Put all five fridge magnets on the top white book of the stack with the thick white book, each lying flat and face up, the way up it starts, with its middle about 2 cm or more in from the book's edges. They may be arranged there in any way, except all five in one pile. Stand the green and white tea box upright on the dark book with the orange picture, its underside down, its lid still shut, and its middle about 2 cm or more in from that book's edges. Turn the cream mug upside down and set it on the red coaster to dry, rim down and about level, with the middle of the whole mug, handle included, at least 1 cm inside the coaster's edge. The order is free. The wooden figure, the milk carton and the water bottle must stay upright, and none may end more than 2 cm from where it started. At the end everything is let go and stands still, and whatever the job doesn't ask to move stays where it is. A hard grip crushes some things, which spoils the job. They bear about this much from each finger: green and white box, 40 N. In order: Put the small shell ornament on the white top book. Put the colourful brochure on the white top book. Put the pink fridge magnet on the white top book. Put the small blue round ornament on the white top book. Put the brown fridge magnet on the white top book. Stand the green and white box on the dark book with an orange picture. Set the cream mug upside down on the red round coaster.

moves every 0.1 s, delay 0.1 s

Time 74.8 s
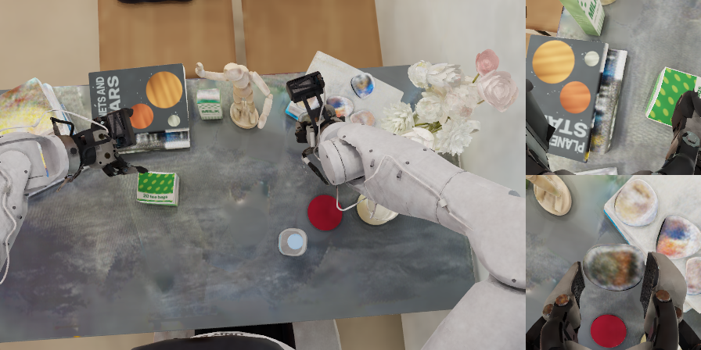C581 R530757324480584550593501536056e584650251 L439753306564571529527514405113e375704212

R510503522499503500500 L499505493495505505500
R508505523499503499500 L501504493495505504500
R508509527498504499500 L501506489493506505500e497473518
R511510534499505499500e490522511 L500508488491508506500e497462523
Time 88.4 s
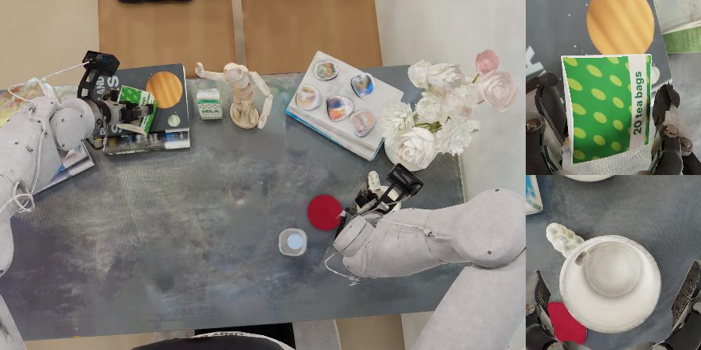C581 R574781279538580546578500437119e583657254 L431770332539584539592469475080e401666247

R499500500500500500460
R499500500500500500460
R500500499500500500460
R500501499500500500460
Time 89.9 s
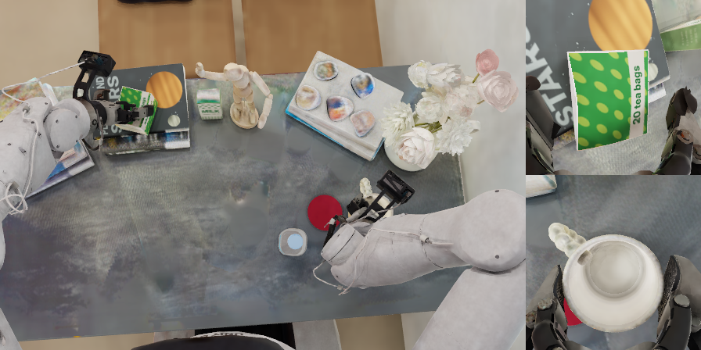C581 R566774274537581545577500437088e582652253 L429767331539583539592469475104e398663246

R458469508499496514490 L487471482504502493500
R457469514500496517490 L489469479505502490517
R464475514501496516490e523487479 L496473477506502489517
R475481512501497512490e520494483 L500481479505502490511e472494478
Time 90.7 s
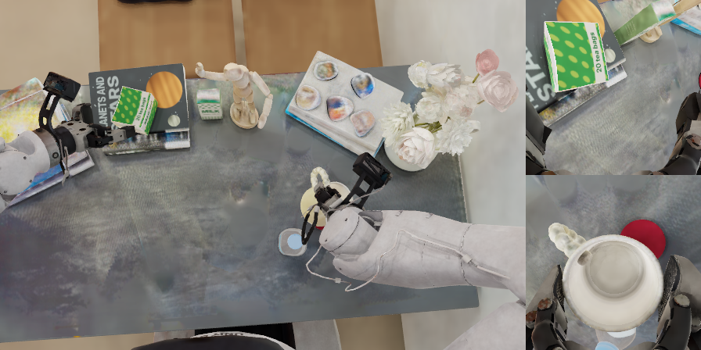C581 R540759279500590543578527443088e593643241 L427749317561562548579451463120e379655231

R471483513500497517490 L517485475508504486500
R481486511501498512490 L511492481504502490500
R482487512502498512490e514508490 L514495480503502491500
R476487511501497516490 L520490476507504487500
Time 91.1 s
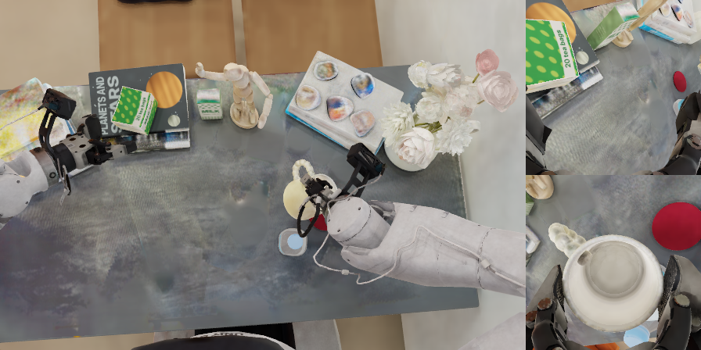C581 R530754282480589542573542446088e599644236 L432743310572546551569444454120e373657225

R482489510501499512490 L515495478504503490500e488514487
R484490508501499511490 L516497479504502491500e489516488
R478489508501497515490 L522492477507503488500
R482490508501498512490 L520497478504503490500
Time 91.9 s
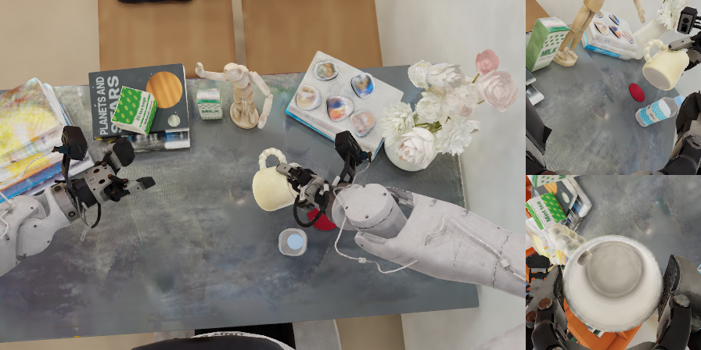C581 R516747287448575540557566450088e606652233 L447739294585515551547436439120e369668221

R483492505502498514490 L526498476506503489500e501526499
R485493504501498513490 L525501476505503489500
R485494503501498513490 L527502476504503489500
R484493502502497514490 L529502476505503489500
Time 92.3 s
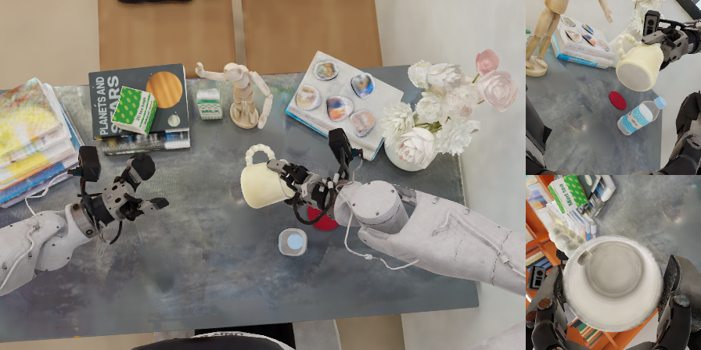C581 R508744288432562540543577453088e607657233 L457737284588495547533436431120e370678221

R486494502502497513490 L528503476505503490500
R484494501502497514490 L528505477505503491500
R482493500502497516490 L527505479505503491500
R487496498502498511490e500517503 L520505485503502494500
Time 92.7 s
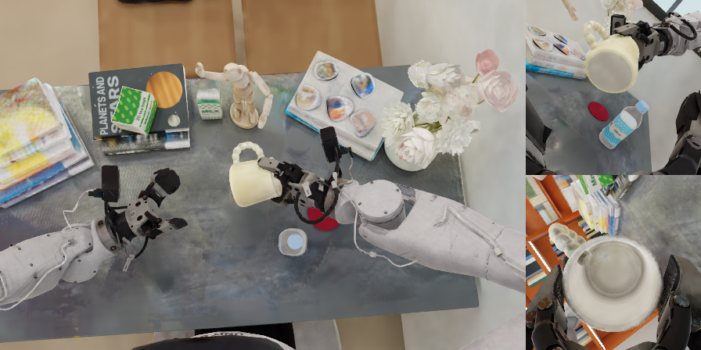C581 R503741288421547538530585457088e607662235 L466738277588481544523438425120e374686224

R487497497502498511490e500518504 L509504493
R484493496502497514490 L502501498e499504497
R486496496502497512490
R489497496501498507490
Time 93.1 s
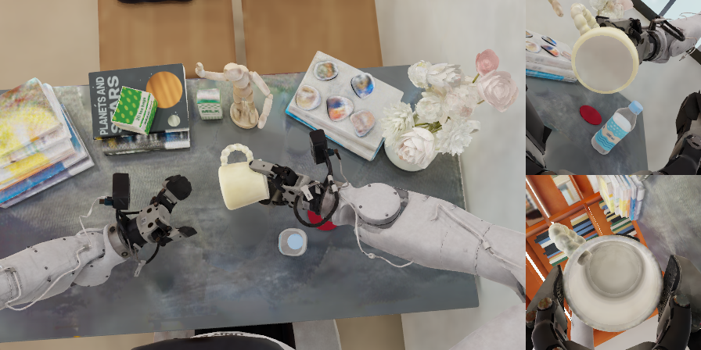C581 R497739287412532536516590460088e606668237 L470739274588477542520438424120e376690225

R490497497501499504490
R490495498501499504490
R491495498501499504490
R492495499501499503490
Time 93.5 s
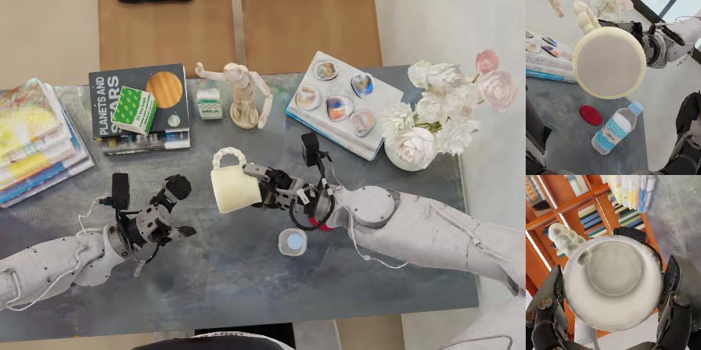C581 R493739285410526535511592461088e604670239 L470739274588477542520438424120e376690224

R492495499501499503490
R492495499501499504490
R495496499
R497498500
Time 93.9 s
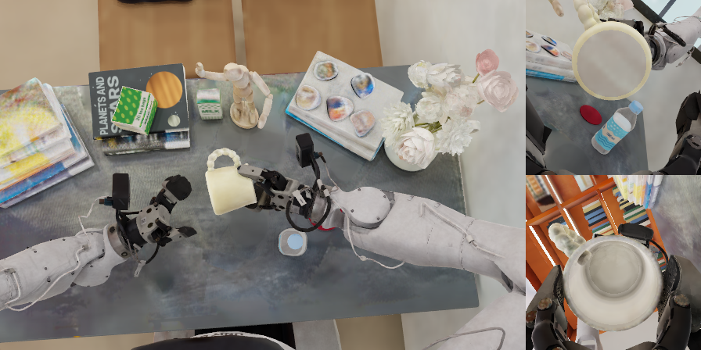C581 R491738284409522534508592462088e603671241 L470739274588477542520438424120e376690224

R499497501
R499497501
R499497501
R499497501
R500497501
hold
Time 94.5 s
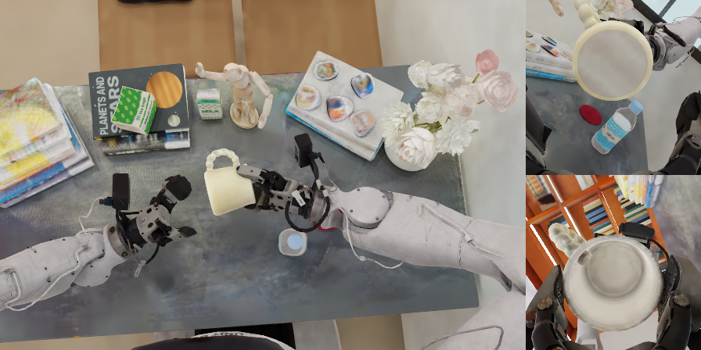C581 R490738284408522534508592462088e603671241 L470739274588477542520438424120e377690225

hold
L512497505
L523494510
L519493507
L515494507
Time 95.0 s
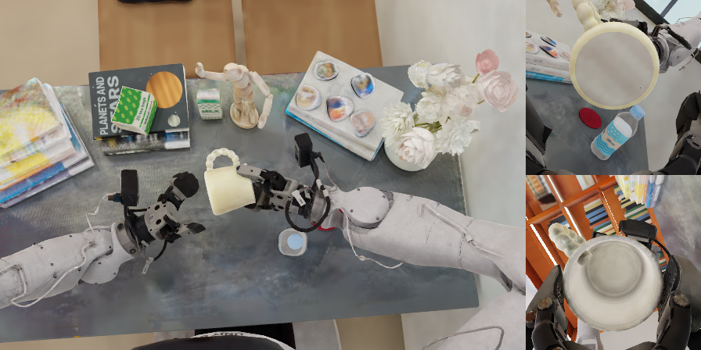C581 R490737285408522534508592462088e603671241 L475738276588477542520438424120e379691227

L516495508
L518494508
L514495507
L511496506
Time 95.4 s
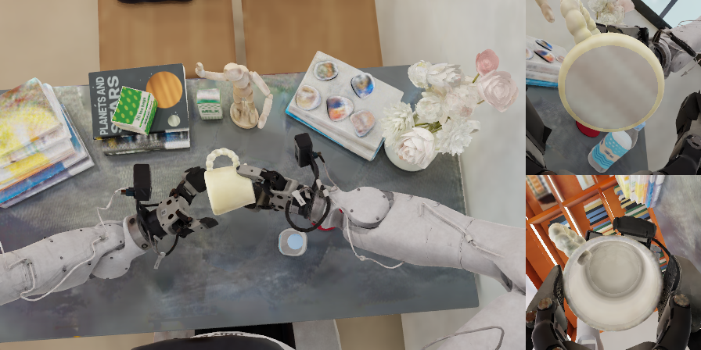C581 R490737285408521534508592462088e603671241 L481736278588477542520438424120e381692229

L508496506e502503501
L507497506e502504500
L506498505
L506499505
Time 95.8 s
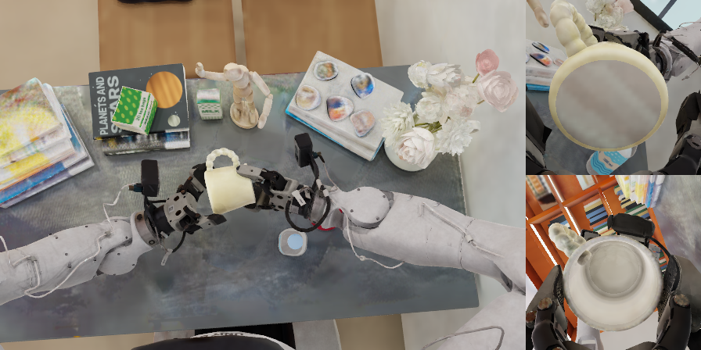C581 R490737285408521534508592462088e603671241 L484735280588477542520438424120e383692230

L507498504
L505499504
L502499503
L500499502
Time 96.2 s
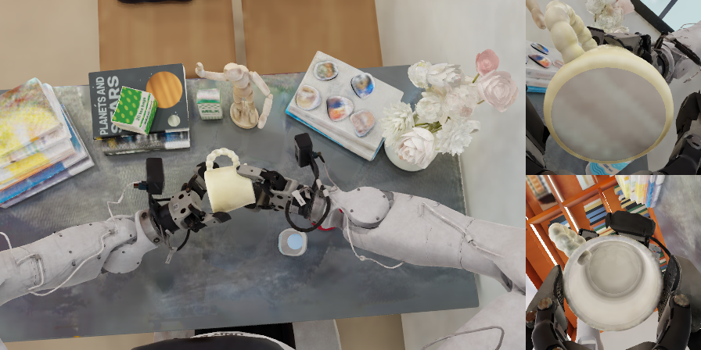C581 R490737285408521534508592462088e603671241 L486735281588477542520438424120e383693231

L500500502500500500460
L500500502500500500460
L500499502500500500460
L500499502500500500460
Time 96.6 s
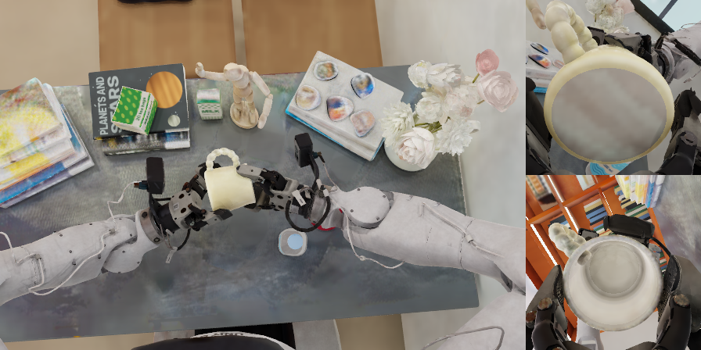C581 R490737285408521534507592462088e603671241 L486735281588477542520438424110e384693231

L500500501500500500460
hold
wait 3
R500501499500500500528
R500501499500500500528
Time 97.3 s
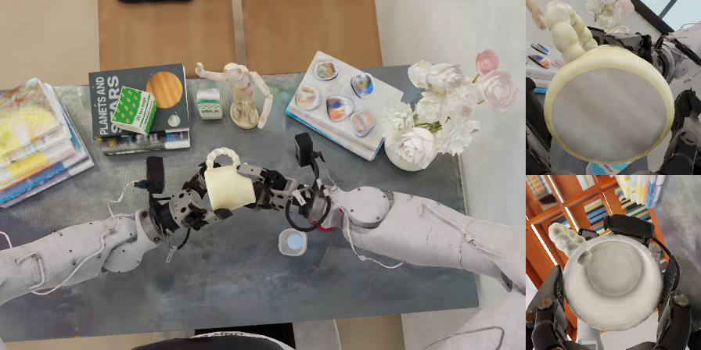C581 R490737285408521534507592462090e603671241 L486735281588477542520438424110e384693231

R500501500500500500525
R501502501499501499507
R501502500
hold
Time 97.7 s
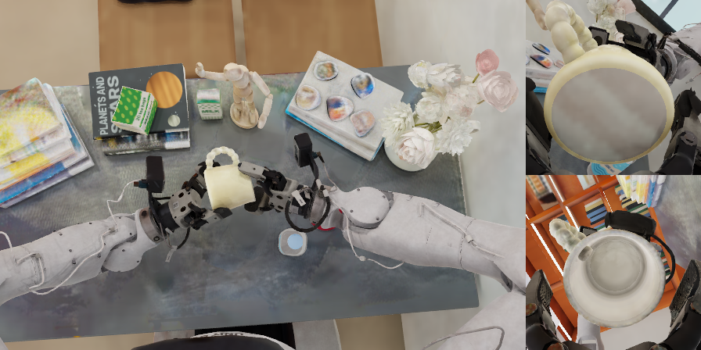C581 R490737284408521534507592462115e603671241 L486735281588477542520438424110e384693231

hold
R508501500499499498500
R516500500499497497500
R523495503497494495500
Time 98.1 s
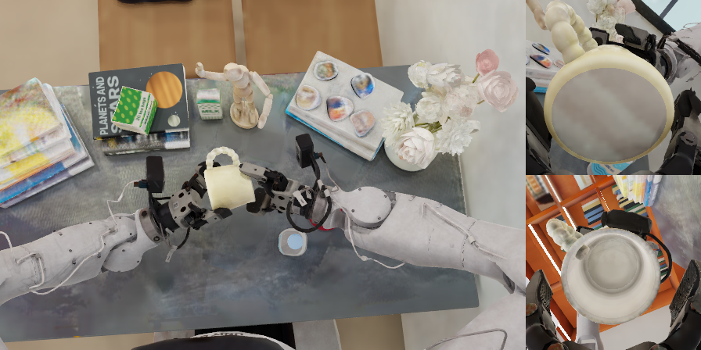C581 R493737284408524532510591461115e605670239 L486735281588477542520438424110e384693231

R526492508496493493500
R521478515496494494500 L504505500500500503490
R515469517496494495500 L509511501499500505490
R509469516497495496500e504490492 L510511501499500505490
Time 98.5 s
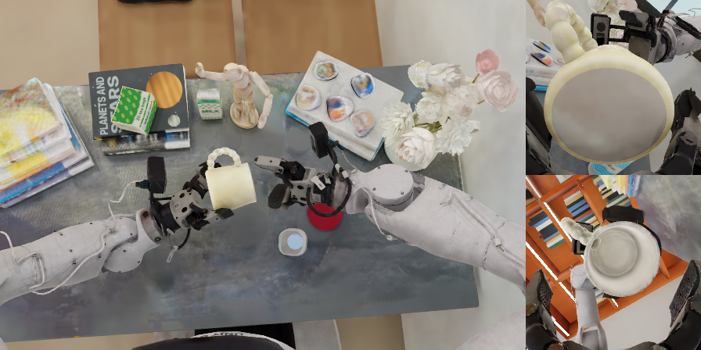C581 R501732287408535519523586455115e608665234 L488737281589480542522438425110e385693232

R503468517498497497500e502493496 L514515502499500507490
R498466516498498498500 L517520504498500510490
R496465515499498498500 L519520504498500510490
R494466514499498499500 L521520506499500511490
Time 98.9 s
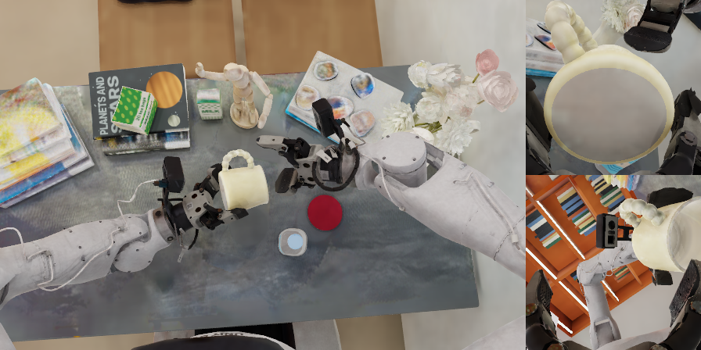C581 R501720293409539514529583453115e607660234 L494744282590492543529439427110e388693234

R492467515499498499500 L525523506498500513490
R492470514 L524521506498500513490e513504507
R491472513e494495506 L525520507498501514490e513503507
R491474513e494497506 L526520510497500515490
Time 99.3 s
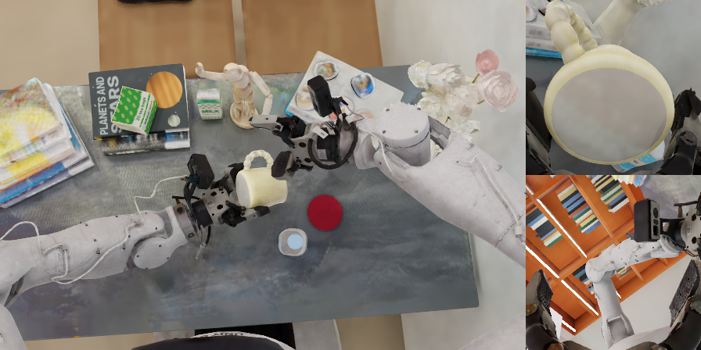C581 R499709297409540512530582452115e605656236 L503753283590509542539442428110e393694238

R493481510500499500500 L521513507498500511490
R497492504 L522510507499501512490
R499498501 L525515509497501517490
L528511508497501519490
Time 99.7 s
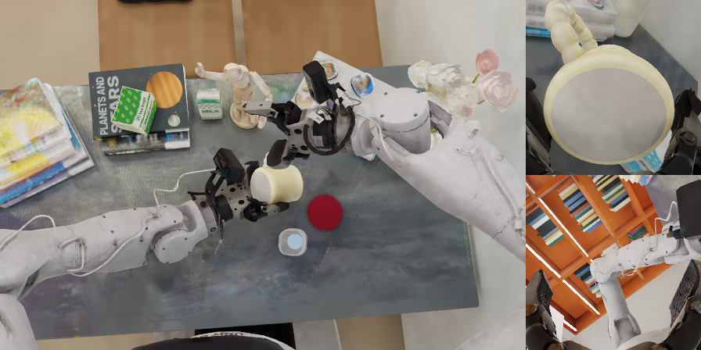C581 R497703301409541512531582452115e603655237 L512761285586530540550448431110e400693242

L527508507498501519490
L525506505497502518490e527490512
L524503504497502518490e528490511
L521501503497501518490
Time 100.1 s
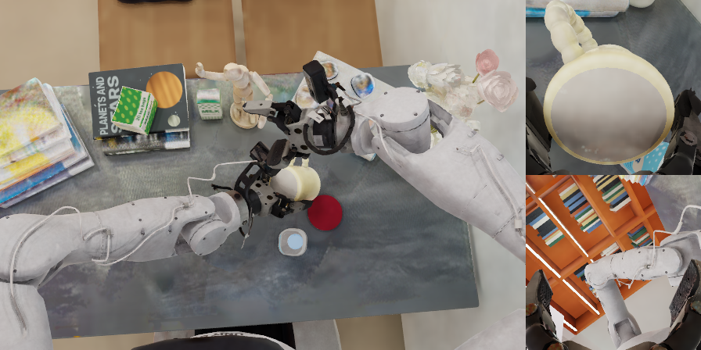C581 R497703301409541511531582452115e603655237 L523766287573558535563462432110e413687248

L520500500498502518490
L519501497498502519490
L518501495498502519490
L518502491497502519490
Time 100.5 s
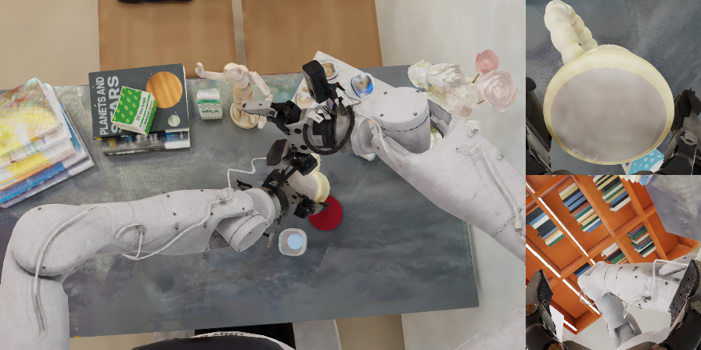C581 R497703301409541511531582452115e603655237 L531768284555578530569477432109e428681252

L517504490497502519490
L517509487498502518490e546498494
L515513487499502517490e545504490
L510510491498500510490
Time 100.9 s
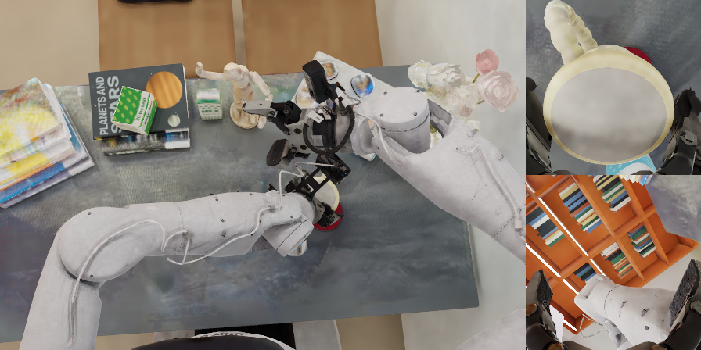C581 R497703301409541511531582452115e603655237 L537772277533591524571493430109e445678251

L508510495499500507490
L504514498500499506490
L506515495500500505490e516515491
L504513496499500505490e512516492
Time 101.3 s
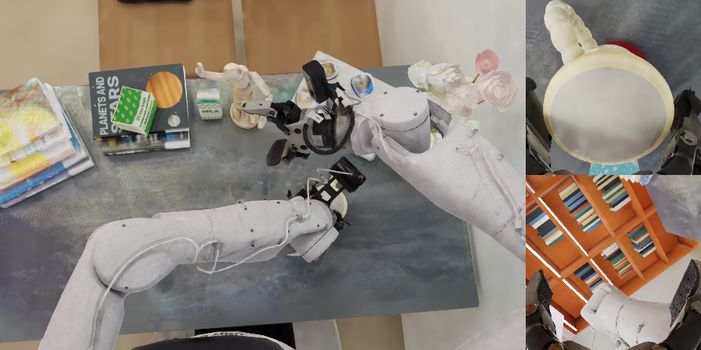C581 R497703301409541511531582452115e603655237 L540777275526594524570499429109e454681248

L504509497498499503490
L504506499
L502506501
L501508501
